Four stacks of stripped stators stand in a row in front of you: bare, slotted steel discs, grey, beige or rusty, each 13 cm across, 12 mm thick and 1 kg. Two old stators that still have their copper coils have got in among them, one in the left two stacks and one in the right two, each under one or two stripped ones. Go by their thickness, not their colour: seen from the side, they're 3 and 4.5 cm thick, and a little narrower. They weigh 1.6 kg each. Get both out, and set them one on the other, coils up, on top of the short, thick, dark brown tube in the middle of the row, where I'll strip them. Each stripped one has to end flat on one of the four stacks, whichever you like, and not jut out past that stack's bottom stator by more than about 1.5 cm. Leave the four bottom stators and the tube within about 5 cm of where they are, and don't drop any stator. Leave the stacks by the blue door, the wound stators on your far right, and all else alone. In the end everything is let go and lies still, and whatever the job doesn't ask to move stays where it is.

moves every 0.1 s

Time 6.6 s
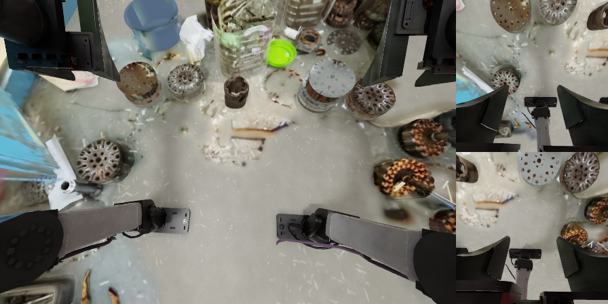C572 R570566303503589546600499495087 L436566312502589545600501492087

R500498510506499500500 L496498510506497501500
R500496520512498500500 L492497521513495502500
R503501533518497499500 L487503535518492503500
R504503541522497499500 L484505544522489503500
R505506550526496498500 L479508553526486503500
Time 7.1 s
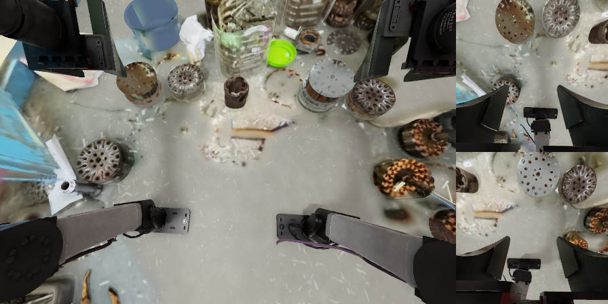C572 R571571311503584554600498496087 L434572320499585553600503497087

R507506558529496498500 L475511560529483503500
R507510563530496498500 L471524567528481503500
R508511567531496499500 L469533573528480503500
R508520569530496500500 L468531573529479504500
R508526571528497502500 L467529572529479504500
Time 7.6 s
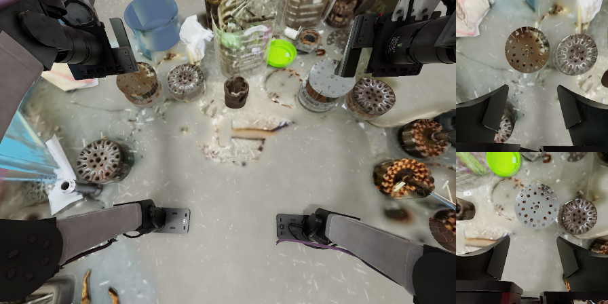C572 R574586329502570572600498499087 L427592340486573567599503517087

R507525566526497501500 L468523565529480505500
R506522561525497501500 L471518560528482505500
R505513550523498501500 L475513551525485505500
R504506544521498500500 L478511544521487504500
R503503532515498501500 L484508531515490503500
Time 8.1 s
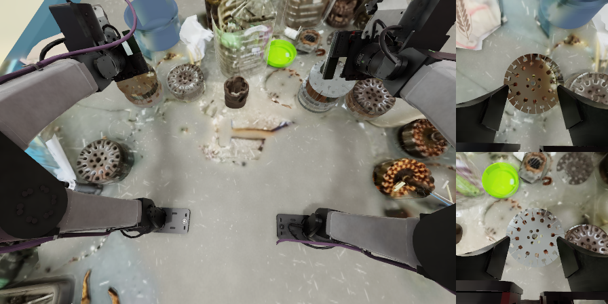C572 R576601345501557582600498501087 L420607356472559576594502533087

R501505521510499501500 L489506521510493502500
R500500512507499502500 L493500513507495502500
R499498508505499502500 L494496508506496501500
R499496507504499502500 L495496506505497501500
R499497506504499502500 L496497504504497501500
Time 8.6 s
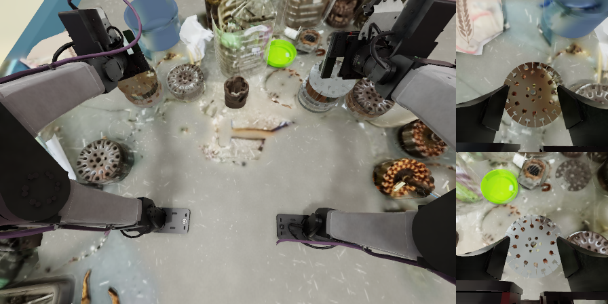C572 R576602348501553585600498501087 L418609359469555578593501536087

R499498506503499502500 L496498504503498501500
R499498505503499502500 L496498503503497501500
R498498505503499502500 L496498503503497501500
R498498505503499502500 L497498503503498501500
R499498505503499502500 L496499503502498501500
R498498505503499502500 L496499503502498500500
R499498504503499502500 L497499503502498500500
R498498505503499502500 L497499503502498501500
R498498505503499502500 L498499503502498501500
R498498504503499502500 L497499503502498500500
R499498504503499502500 L497499503502498500500
R498498504503499502500 L497499503502498501500
R498498504503499502500 L497499503502498501500
R498499504503499502500 L497499503502498501500
R498499504503499502500 L496499503502498501500
R498499504502499502500 L497499503502498500500
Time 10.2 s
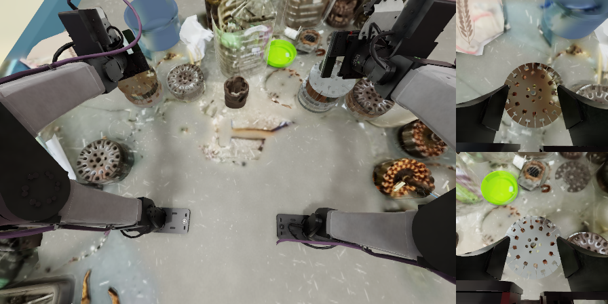C572 R577602348501552585600498501087 L418608360468554578593501537087

R498499504502499502500 L496499503502498501500
R498499504502499502500 L497499503502498501500
R498499504502499502500 L497499503502498501500
R498499504502499502500 L497499503502498501500
R498499504502499502500 L496499503502498501500
R499498504502499502500 L496499503502498501500
R499498503 L497499503502498500500
R500498502 L497499503
R501498502 L498499503
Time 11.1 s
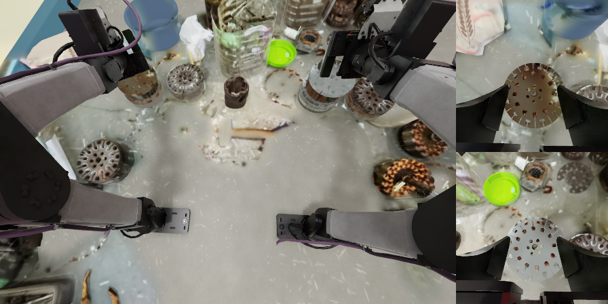C572 R576602349499552586600499501087 L418608360468554578593501537087

R501498501 L498499503
R501498501 L498498503
R504493512504501499500 L493493514505499501500
R507487523506502497500 L490488526508499501500
R507491534506502497500 L486491537507500501500
R507491543506503497500 L483490546508501502500
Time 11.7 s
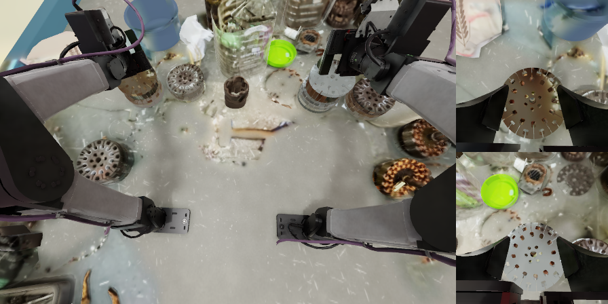C572 R577604354499551586600499501087 L416611365468554578593501538087

R507493541506503497500 L482489544508501502500
R504497536505502497500 L485492537507502502500
R501507519502502498500 L491503521503502501500
R500515507499502499500 L496513510500503500500
R500520497496502499500 L500519500497503499500
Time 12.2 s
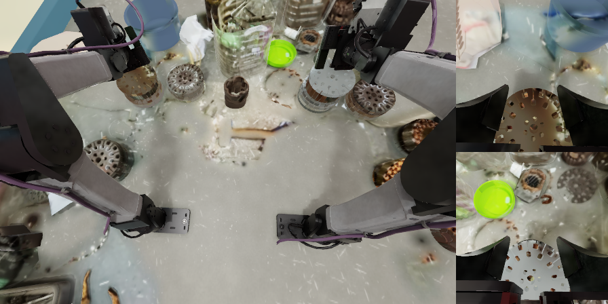C572 R578609362500551586600499501087 L413616372466554577592502539087

R499527491492502500500 L502524495494503498500
R497545474482503501500 L506543477484503496500
R496564458472503503500 L511563461474504494500
R494579443465503504500 L514578446466504492500
R493592429458503504500 L518592433460505491500
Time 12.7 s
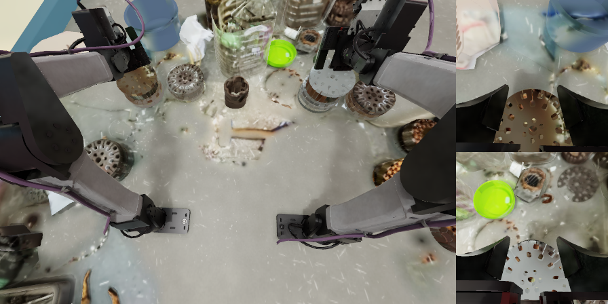C572 R578610362500551586600501500087 L413616373467554578592501539087

R493579431462503504500 L518578435464504492500
R494566433467502503500 L518565438468504494500
R494563427468501503500 L521563431469504495500
R492563419468499504500 L521561425469503496500
R492564416467499504500 L523561421468502496500
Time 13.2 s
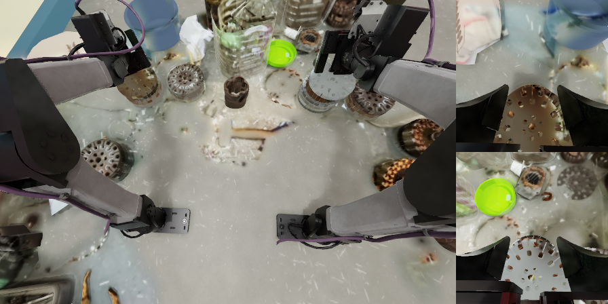C572 R577609358500550587600500500087 L414616368467553578592499539087

R493566415466500504500 L524564421467502495500
R495566426467500504500 L521563431469502496500
R496563435469500504500 L518561440471502496500
R500528465483499501500 L509526470485501499500
R503493491498499498500 L502490497499500501500
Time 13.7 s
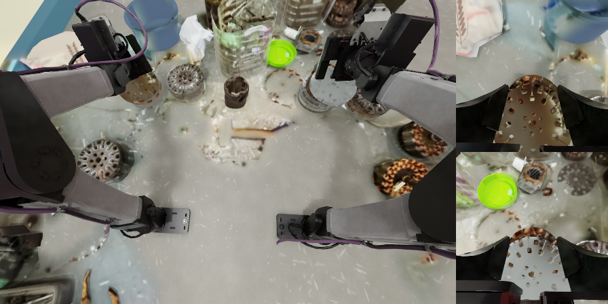C572 R577608354499549587600499501087 L416615364467552579592499539087

R503482493499499496500 L502478499501500500500
R504471495500499494500 L501467502503499499500
R504469488497496489500 L503464495503497493500
R503466484495494484500 L505462491503495487500
R502470471495490476500 L509465479506490480500
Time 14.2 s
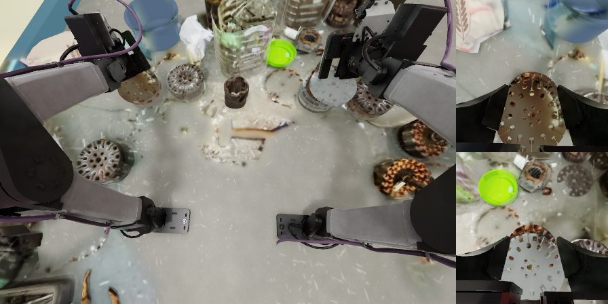C572 R577604351499552586600492506087 L417611362467555577590495543087

R501476460495486471500 L513470470509486474500
R501478450496481464500 L516472460512480468500
R500484443496477460500 L519478452514477463500
R501489446496475457500 L520482455515475461500
R502490451497474456500 L518484460517474460500
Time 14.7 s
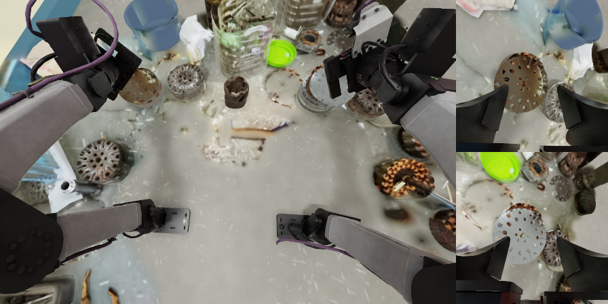C572 R576596335500551586584454528087 L422602347468555577568457559087

R503492460500473455500 L516482471521474461500
R504493465502472455500 L515481478525473461500
R506491471505473455500 L516483482526475462500
R507485477508474455500 L514481485527475463500
R505482483511478458500 L510477490529479467500
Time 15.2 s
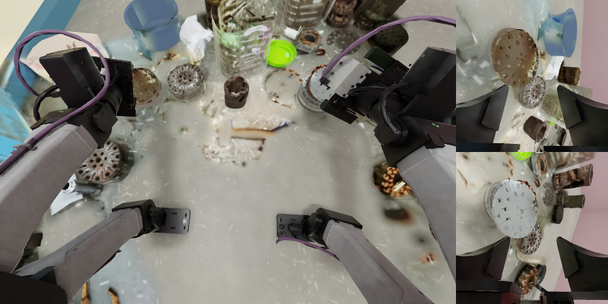C572 R578595322499549587540420545087 L427600336468552579521422559087

R502479489513481461500 L506472494530481471500
R499488493516485465500 L501481497531484477500
R498497495518488469500 L499490498531487481500
R496514497515490476500 L494508498524490486500
R495519501512492482500 L492516499519492490500
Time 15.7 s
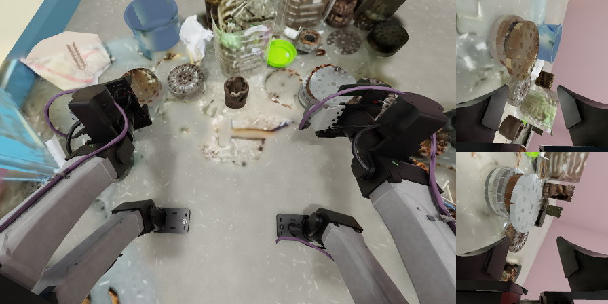C572 R577603317499541591504409541087 L429607331466542584490409541087

R499508510512497489500 L492508509515496496500
R502499516511501494500 L494501515513500500500
R505484523512502495500 L492483524514501502500
R505476527513503496500 L493474529514502502500
R505478527510503497500 L492476529511503502500
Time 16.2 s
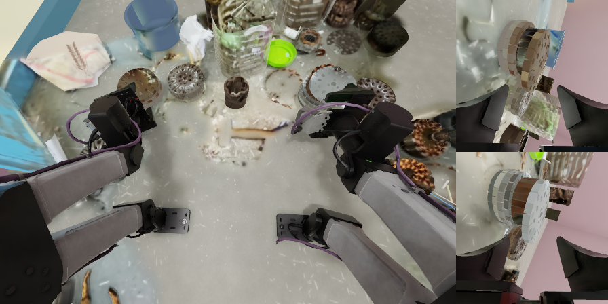C572 R577610322498537593499407537087 L426615335465539585486408537087

R504478528509503498500 L492476531510503503500
R504476526509502498500 L492477529509503503500
R503479524508502498500 L494480525508503503500
R503482517506502498500 L496481519507503502500
R502482513505502498500 L497481515507503502500
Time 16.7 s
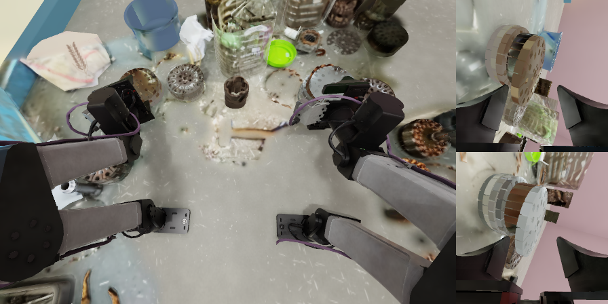C572 R577611329498536593499407536087 L423615341464537586487407535087

R501488506503501499500 L500488508504502501500
R498496502501500500500 L502495503501501500500
R498496501 L503495503
R499496501 L503495503
R499496501 L501495503
R499496501 L502495503
R499496501 L502495503
R500496501 L501494503
R501496501 L501495503
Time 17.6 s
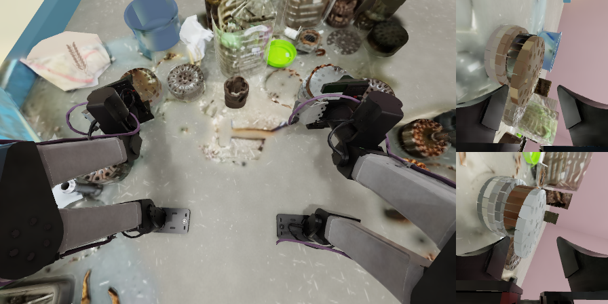C572 R576610329498536593499407536087 L423615342464537586487407534087

R502496501 L501494503
R502496501 L502495503
R501496501 L502495503
R501496501 L501494503
R501496501 L501494503
R501496501 L501495503
R501496501 L502495503
R501496501 L502494503
R501496501 L501495503
R501496501 L501494503
R501496501 L501494503
R501497501 L502495503
R501497501 L502495503
R501496501 L502495503
R501497501 L501495503
R501496501 L501494503
R501496501 L501495503
R501497501 L501495503
R501494502501500500460 L502491505504502500460
R502492503501500500460 L503487507505504500460
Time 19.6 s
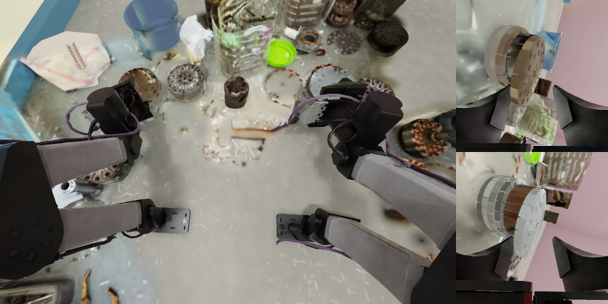C572 R576611329498536593500407536060 L423616341464538586487407535060

R502486504503500499460 L501486506506503500460
R502478506505500499460 L499480507509503501460
R501466506512499498460 L498473507512502503460
R502450508521499496474 L496461510518501505476
R503454506522499496477 L497459508520500507478
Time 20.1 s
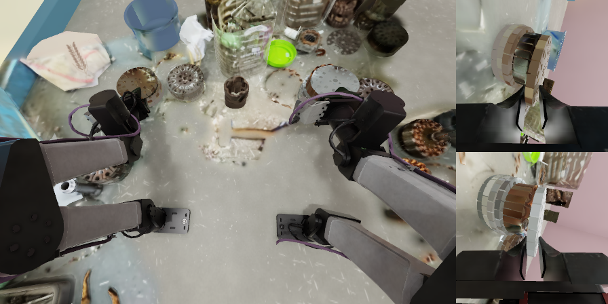C572 R576608329499534594500406534016 L424617341466538586487407535020

R503461504522499496482 L497456506522499507480
R502469501519499497487 L499454506523499507482
R502466501520499496488 L499455505522499506485
R502431503530498492488 L498427505530499506489
R502396504541498488490 L497392505541498507489
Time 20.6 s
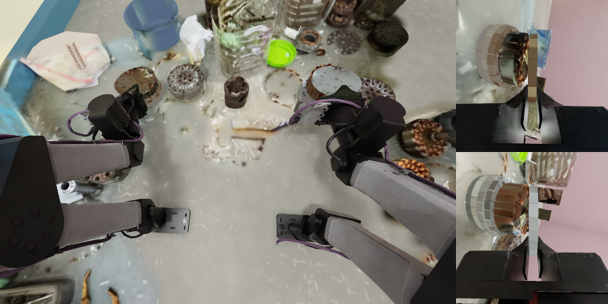C572 R576606328499527596500404527012 L423612341465526590491404525012

R502375504546498486490 L497373506547498507489
R501355503552498484490 L497355505552498506490
R501353502552498484490 L498352504552498506490
R500354500551498484490 L498350503552498506490
R502357500550499484490 L500353504552499506490
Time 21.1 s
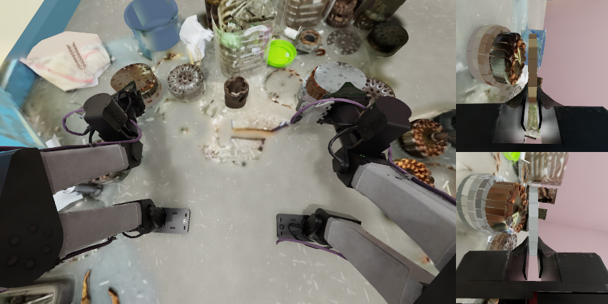C572 R576602328500522598499402522012 L423607340464522591493403521012

R504360501549499484490 L502359504551500506490
R522369506546505484490 L513373513547504505490
R538376510544510484490 L523383522544507503490
R557377511543515483490 L539383528544512502490
R568379509541519481490 L550382533544516501490
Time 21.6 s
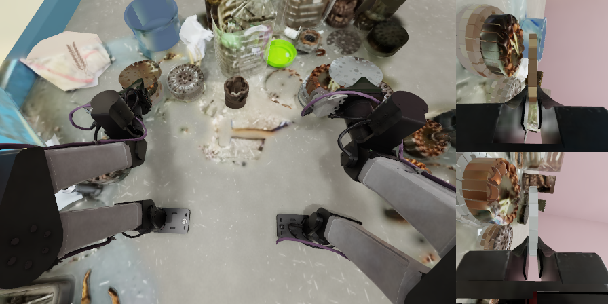C572 R587600329510521597501402521012 L431608343471523593495403523012

R571384506538519481490 L557378533544517499490
R570386504536518479490 L560375532545518497490
R558385505534514478490 L556374529545516496490
R547387507533510477490 L551376526545515494490
R534394510530507476490 L538380522543511492490
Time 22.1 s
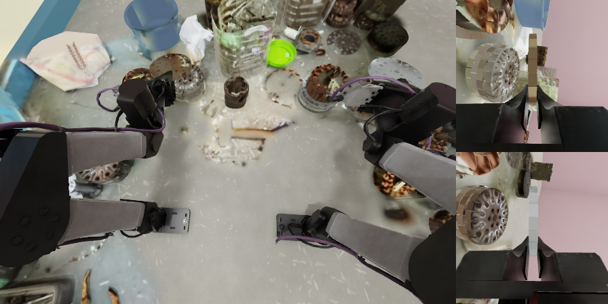C572 R611599328531523592506403522012 L453608349491524597499403524012

R525402514527504475490 L528382521542508491490
R521413516524502476490 L521386521541506489490
R521420516523502476490 L518388522540505488490
R520423514525501476490 L515387521542504487490
R517422512528501475490 L513384519545503486490
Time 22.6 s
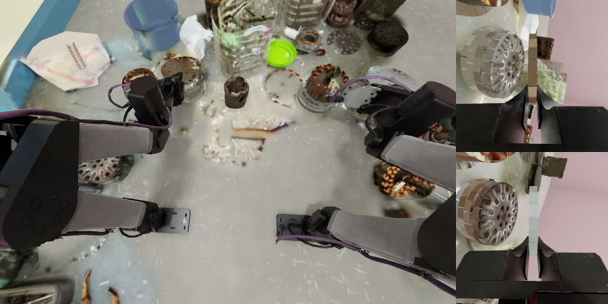C572 R614608329533532589509405530012 L458612351497529596500404529012

R512437510526499479490 L510407517538502489490
R508453509524498483490 L508427515532501491490
R505466505522498486490 L506444513527501494490
R502477505520497490490 L505468509519501497490
R500488503516497493490 L504482504513501498490
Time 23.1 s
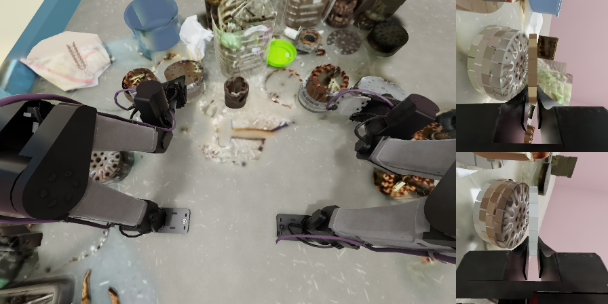C572 R614616328533531589510405529012 L459616352497528596500404528012

R498499501511497496490 L502495500506501500490
R497504500507497497490 L501499499503500500490
R495509500503497499490 L501503498501500500490
R495507500502497499490 L501502498
R495506499501497499490 L501502498
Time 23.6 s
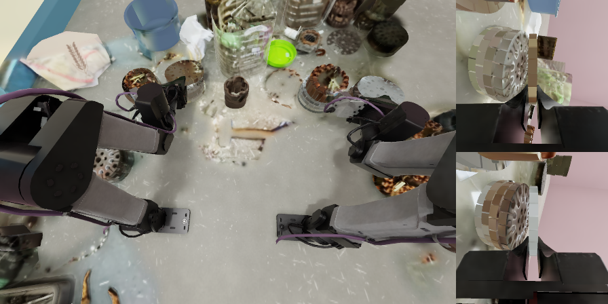C572 R614618328534526591509403524012 L459617352497526596499404526012

R496506499 L500502498
R496506499 L501502498
R496506499 L501501498
R495506499 L501502498
R495506499 L501502498
R495506499 L501501498
R496506499 L500501498
R496506499 L501502498
R496505499 L501502498
R496506499 L501501498
R495506499 L501501498
R495506499 L500501498
R495506499 L500502498
R496506499 L501502498
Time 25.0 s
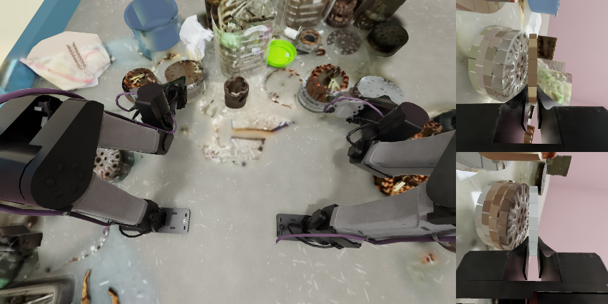C572 R614618328534525591509403523012 L459617352497526596499403526012

R496506499 L501501498
R496505499 L501501498
R495505499 L501501498
R495505500 L501502498
R495505499 L501501498
R496505499 L501501498
R496505499 L501501498
R495505499 L501502498
R495505500 L500501498
R500499500498498499526 L501490502501500500520
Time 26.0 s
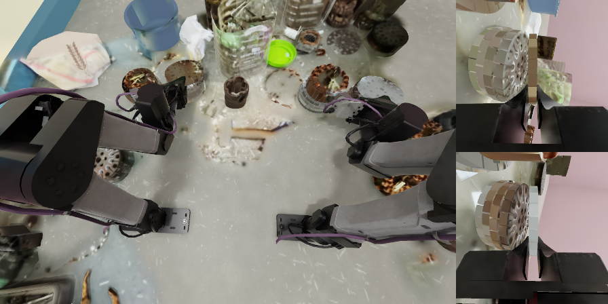C572 R614618328534525591509403523014 L459617352497526596500404526013

R505492500496499498526 L502478506502500499520
R505498498492498500522 L503486504497501499517
R507497497490498501500 L503483505496501498500
R507501494485500502500 L504487503491502497500
R507505490482502503500 L505491500487503497500
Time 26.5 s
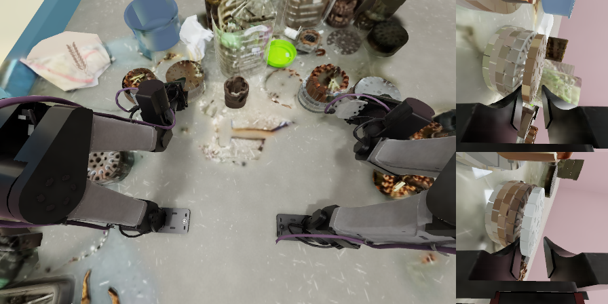C572 R614620327530537588513407535038 L459620350496539592500408539031

R505503489479503503500 L504490498484503497500
R502502489477502504500 L503488497481502496500
R502498488479502503500 L504485495484502496500
R501494487483501501500 L504481494488502495500
R499497476485501501500 L505485483490502496500
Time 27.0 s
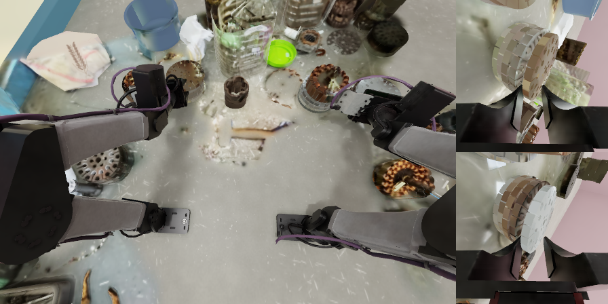C572 R614621325527556578519417553038 L460621348497558582499418558031

R496500467486501501500 L507488473490502496500
R495499467489501501500 L506486473493502497500
R495495471492500499500 L505484476496501497500
R495493481495502502500 L501486485497502500500
R492498488495503506500 L497487493498504503500
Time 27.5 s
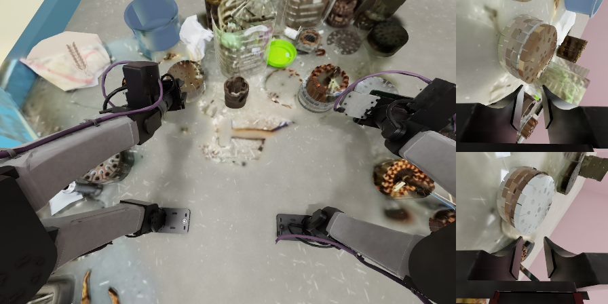C572 R613615319528559575518419556039 L460615342498561580498420561031

R487496493497507513500 L490484498498507510500
R482485499500510519500 L485476501498511517500
R477469507504514524500 L475463507500514524500
R473462511507517529500 L470456510501517530500
R470475513505519535500 L466468511497519534500
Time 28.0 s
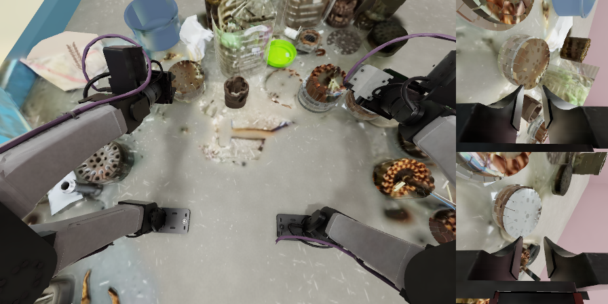C572 R606604325523559577541422547039 L452609344492561579524425561031

R468492513502520539500 L464483510492520537500
R467504512500519540500 L463492510490519537500
R467512513499518540500 L463499510489518536500
R463518515498518541500 L459502511487518536500
R460518519498518542500 L455501514487519537500
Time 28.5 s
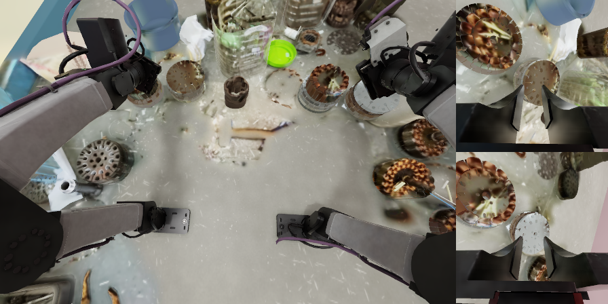C572 R596600334515559579578444527039 L440607350483563576564448557031

R457516523497518542500 L452501517486520537500
R457515523496519542500 L451503517485520537500
R459514521496518539500 L453503515485519534500
R461513519495517536500 L455502514485518531500
R468512513495514529500 L464500510488514525500
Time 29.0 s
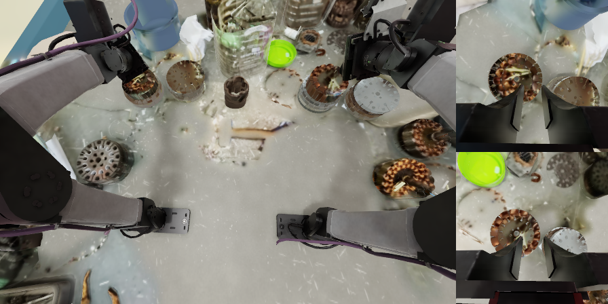C572 R583602346505561579598482508039 L425610358475566571588486545031

R474509509495511524500 L471498507491511519500
R483508502495507516500 L481497502494507513500
R489508499495504511500 L486495501496504508500
R492509497495501507500 L489494501498501505500
R493510496495500505500 L490493501498500503500
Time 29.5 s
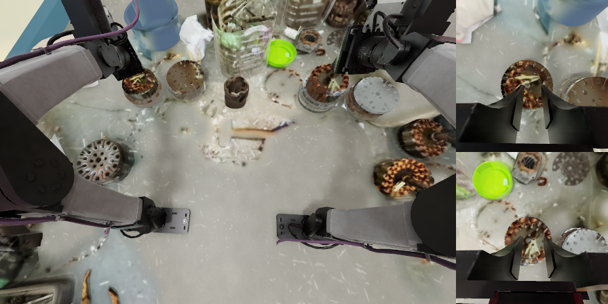C572 R579601348503561579600496499038 L421611359473566570593498537031

R493509496495499504500 L491494501499499503500
R493509496495498503500 L491493502
R493509496495498503500 L491494502
R493509496495498503500 L491494502
R493509496495498503500 L491494502
R494509496495498503500 L491494502
R494509496495498503500 L491494502
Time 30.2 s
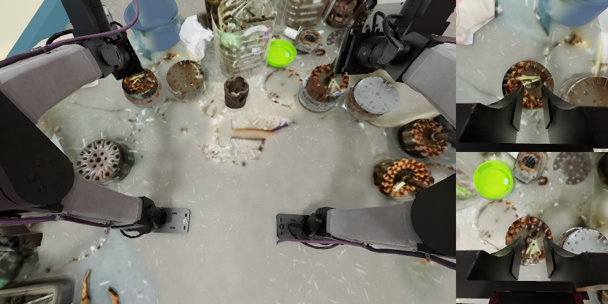C572 R579602348502562579600497500038 L421610359473566570593499537031

R494508496495499503500 L493495501
R495507497496499502500 L495497499
R496506498496499502500 L498500498
R496506498497499502500
R497506498497499502500
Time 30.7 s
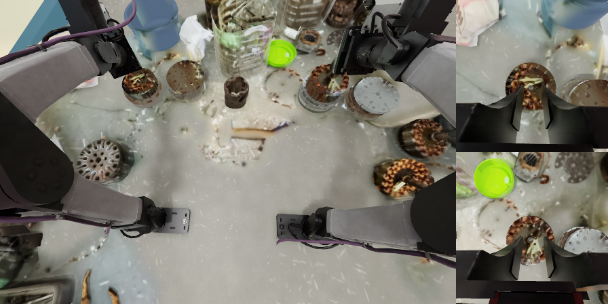C572 R578602348502563578600497500038 L419609359471566569593501538031

R497506497497499502500
R497506497497499502500
R497506497497499502500
R497506497497499502500
R497506497497499502500
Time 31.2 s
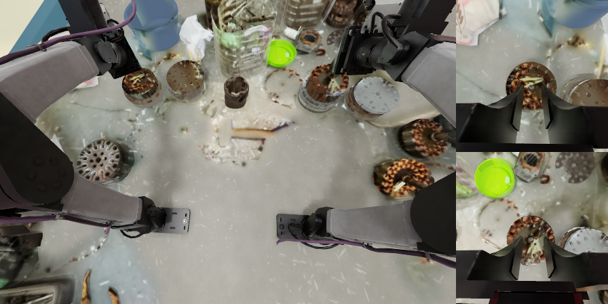C572 R578602348501563578600498500038 L419610359471566569593501538031

R497506497497499501500
R498504498
R499502499
hold
hold
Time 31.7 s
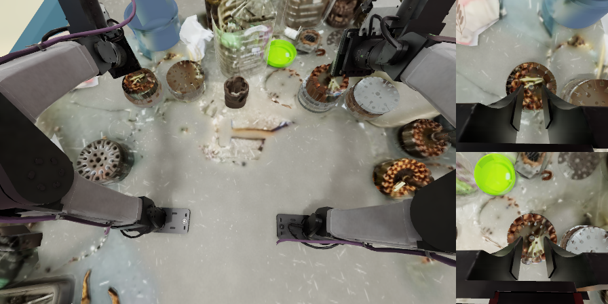C572 R578604347500564576600499501038 L419610359471566569593501538031

hold
R500498512502500499540 L499498511503502499540
R500497523505501497540 L497497522506503498540
R499503533505501497533 L494503532506503498540
R501508539505502497510 L492510538505504498517
